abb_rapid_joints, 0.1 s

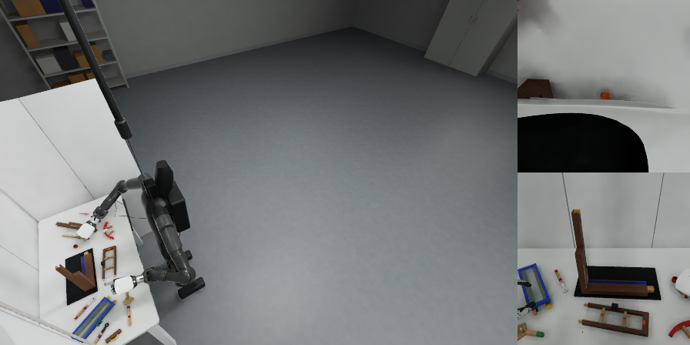R joints -34 -48 54 10 -70 -2 8, 535 -270 9, 20 -16 -96, 63 77 0, 21, tips -59 131 172, -53 175 166, -41 122 106, -58 127 97, -85 124 93. L joints 2 55 -37 -26 9 18 47, 404 265 169, 66 -61 -44, 69 26 67, 43, tips -5 120 187, -5 184 181, 5 124 115, 24 130 113, 45 130 116. Camera -29 1224 1692, -37 -59 -72, -84 53 0
T_ROB_R: MoveAbsJ [-34.3,-48.2,54.5,9.7,-69.8,-2.0,7.6], vmax, fine, tool0;
T_ROB_R: g_MoveTo 21.3;
T_ROB_R: Set_thumb [-58.7,130.8,172.5];
T_ROB_R: Set_index [-53.2,175.4,165.8];
T_ROB_R: Set_middle [-40.7,121.9,105.7];
T_ROB_R: Set_ring [-58.5,127.2,97.2];
T_ROB_R: Set_little [-85.2,123.8,92.6];
T_ROB_L: MoveAbsJ [2.4,55.0,-37.3,-25.6,9.1,18.2,47.0], vmax, fine, tool0;
T_ROB_L: g_MoveTo 43.3;
T_ROB_L: Set_thumb [-4.9,120.1,187.5];
T_ROB_L: Set_index [-5.5,183.9,181.3];
T_ROB_L: Set_middle [4.7,123.7,114.6];
T_ROB_L: Set_ring [23.5,129.6,112.7];
T_ROB_L: Set_little [44.6,130.3,116.5];

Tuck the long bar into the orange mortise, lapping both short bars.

T_ROB_R: MoveAbsJ [-34.4,-48.0,54.7,9.9,-69.7,-2.4,7.8], vmax, fine, tool0;
T_ROB_R: g_MoveTo 17.3;
T_ROB_R: Set_index [-53.2,175.6,165.8];
T_ROB_L: g_MoveTo 50.4;
T_ROB_L: Set_thumb [-5.0,120.8,187.3];
T_ROB_L: Set_index [-5.5,183.2,181.2];
